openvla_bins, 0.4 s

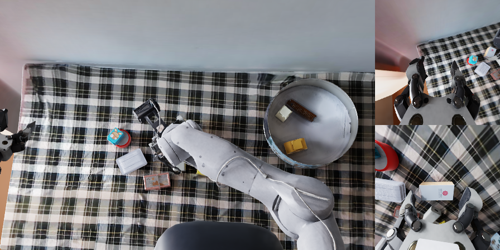R -60 29 1262, -20 -5 98, 80 -58 13, 109. L -418 -10 1069, 28 -66 70, 94 32 -7, 60. Camera 1256, 0 -23 -97

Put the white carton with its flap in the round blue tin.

128 128 132 128 127 129 145 128 128 128 128 128 128 126
